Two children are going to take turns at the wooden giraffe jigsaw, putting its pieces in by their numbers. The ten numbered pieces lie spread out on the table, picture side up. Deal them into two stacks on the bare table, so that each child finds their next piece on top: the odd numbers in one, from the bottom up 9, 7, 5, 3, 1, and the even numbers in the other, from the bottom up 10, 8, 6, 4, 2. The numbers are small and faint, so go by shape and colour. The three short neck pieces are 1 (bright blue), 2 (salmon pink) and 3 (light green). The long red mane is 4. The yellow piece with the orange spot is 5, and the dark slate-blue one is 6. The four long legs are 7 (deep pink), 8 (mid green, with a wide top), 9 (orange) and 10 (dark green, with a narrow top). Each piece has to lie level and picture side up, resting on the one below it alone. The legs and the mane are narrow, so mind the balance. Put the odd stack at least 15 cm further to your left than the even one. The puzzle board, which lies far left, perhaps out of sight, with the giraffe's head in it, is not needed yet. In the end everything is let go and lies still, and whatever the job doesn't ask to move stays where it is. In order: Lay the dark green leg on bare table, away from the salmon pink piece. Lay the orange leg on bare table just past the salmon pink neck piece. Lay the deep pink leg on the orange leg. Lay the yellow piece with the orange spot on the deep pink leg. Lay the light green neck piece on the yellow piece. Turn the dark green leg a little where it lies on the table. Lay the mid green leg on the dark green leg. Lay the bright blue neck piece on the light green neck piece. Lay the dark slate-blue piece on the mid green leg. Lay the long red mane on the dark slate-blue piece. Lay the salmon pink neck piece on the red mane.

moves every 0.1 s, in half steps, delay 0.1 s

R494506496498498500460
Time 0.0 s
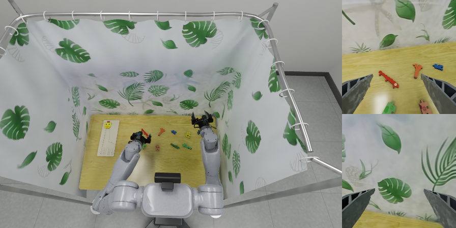C561 R547774404486526596599501514079e564800277 L451812378516561577598499481079e406791261

R488514491494494500460
R477528483488488497470
R473536479484486497489
R467546474482482495500
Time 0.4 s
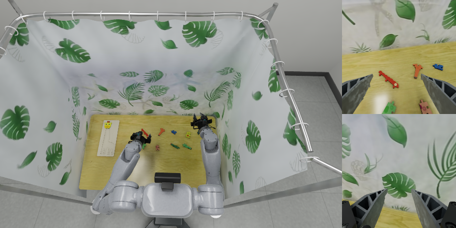C561 R543778402481532593598502519037e566799277 L451812378516561577598499481079e406791261

R464552470480480495500e546484492
R473544477482484495500e544484496
R479546479484486491500
R471552476480482491500
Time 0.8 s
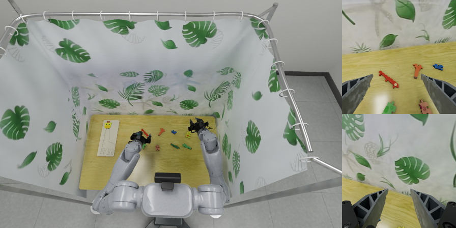C561 R536787397471544585595503532035e573797276 L451812378516561577598499481079e406791261

R473548479482482493500
R479546481484482491500
R473556475481480489500
R481550481485484487500
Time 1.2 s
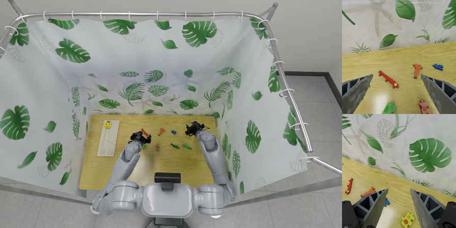C561 R529798391461556573589504544035e580793277 L451812378516561577598499481079e406791261

R483548483485484487500
R473556477483482487500
R483548483487484487500
R481548483487482487500
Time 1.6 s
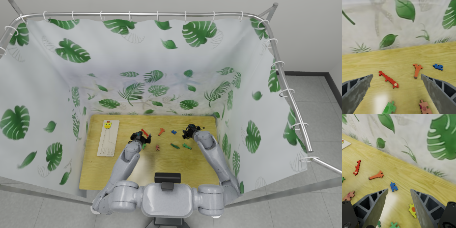C561 R524809386458567560583503555035e588786282 L451812378516561577598499481079e406791261

R477554481485480485500e524460539
R481546483487484487500e520464537
R487546487489484485500
R479554483487482483500
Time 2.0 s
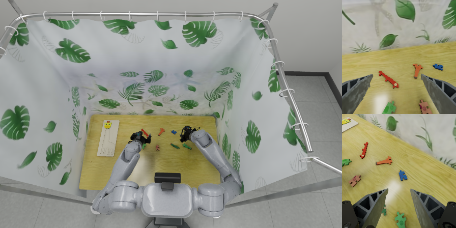C561 R519820382457577547575502566035e592780288 L451812378516561577598499481079e406791261

R479548485487484485500
R477544487489482485500
R477552485489480483500
R479546487491484485500
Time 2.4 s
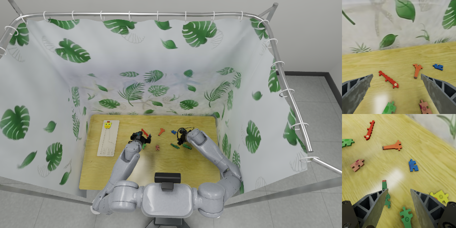C561 R514831377460586533566501575035e591775296 L451812378516561577598499481079e406791261

R479544489491484485500
R479546487491482485500
R481540489493484488500
R486524495496490492500e486480531
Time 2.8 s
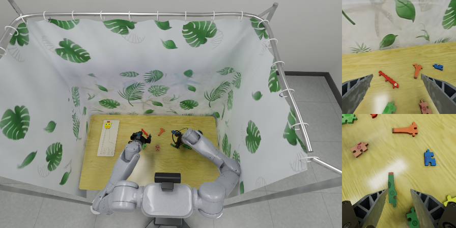C561 R510841374466591522557501582035e587773304 L451812378516561577598499481079e406791261

R490520497496492492500e488478529
R494520502498492492500
R492518500498492494500
R492516496496494494500
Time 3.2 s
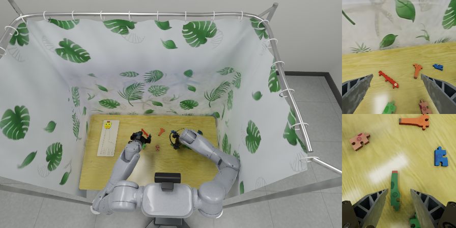C561 R508846372470594518551500586035e584770309 L451812378516561577598499481079e406791261

R494512498498496496500
R496508500e495480518
R496508500498496496500e495474522
R504508504500496492500
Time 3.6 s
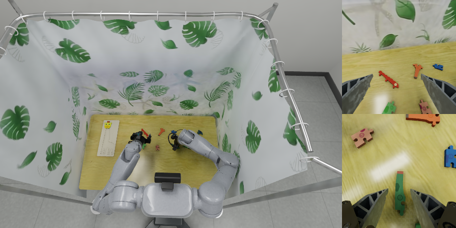C561 R506849371471595515549501587035e582768312 L451812378516561577598499481079e406791261

R496510504500496496500
R496510500
Re495486512
Re499486510
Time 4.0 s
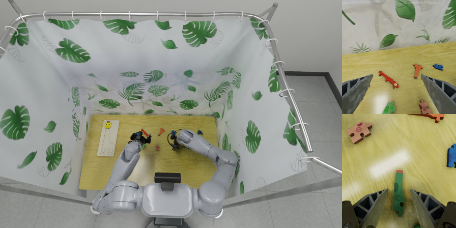C561 R506851371473595514547501588035e581767314 L451812378516561577598499481079e406791261

R504498504
R502498504
hold
hold
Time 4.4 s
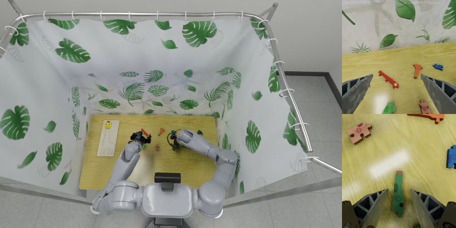C561 R506851371474595514547500588035e581765315 L451812378516561577598499481079e406791261

hold
R500508498500500498500 L502502502498500500460
R500516498 L506504504498502500460
R498522496 L510508509496504500471e479486525
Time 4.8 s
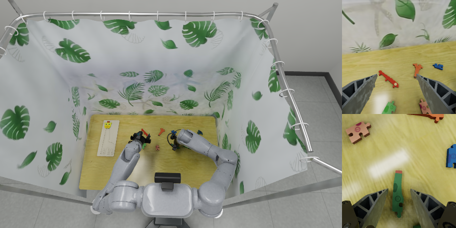C561 R506852372474596514547500588035e580765315 L451812379516562577598499481055e406791262

R500522496e491492510 L513512511494504502490e474482535
R500516496498498498492e493486514 L511516517492504506500
R502508502500498498492 L521520519490508503500
R498502504500500500477 L523520521490508503500e491488552
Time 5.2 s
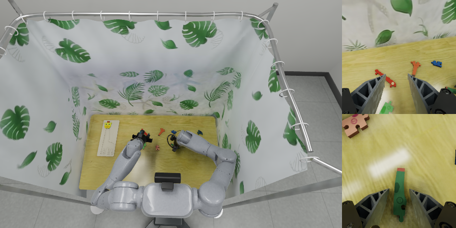C561 R506855371475596513547500588030e579765316 L454816381518566573597499477036e404789268

R498502500500500500481 L523522521490508503500e487482555
R498502498500500500491 L517522523490508505500
Re499482512 L519524521488506505500
R498494496e501476514 L523522519488506503500e499484552
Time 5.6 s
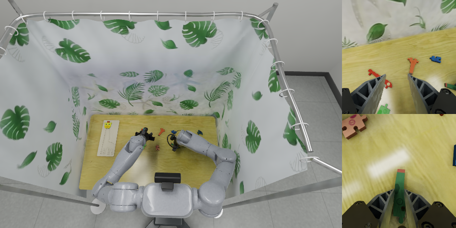C561 R506855371474596514547500588013e579764317 L459821384520573566596499472036e403787278

R502488498 L525522519490508501500e491476554
R504480496500502500504 L513524523492508508500
R506478492500508500500 L517526521490508505500
R511480485500518500500 L523524519488508503500e505480550
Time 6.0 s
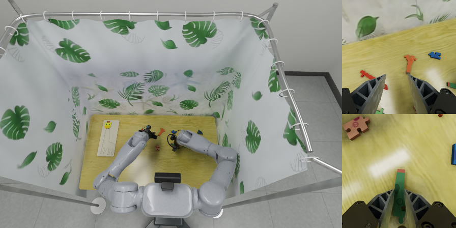C561 R507853371475596514549500587013e580761317 L463826388521578558594499467036e404785288

R513486477500524500500e527502479 L521524519490508503500e501474552
R518494467498530502500e531504476 L513524523492508508500
R526492467500534500500 L515526519490506507500
R526494465500536500500 L523526519490506505500
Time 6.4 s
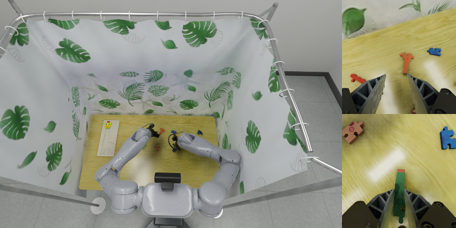C561 R510850367479596519566499576013e585763313 L467832391521584550592500462036e406781297

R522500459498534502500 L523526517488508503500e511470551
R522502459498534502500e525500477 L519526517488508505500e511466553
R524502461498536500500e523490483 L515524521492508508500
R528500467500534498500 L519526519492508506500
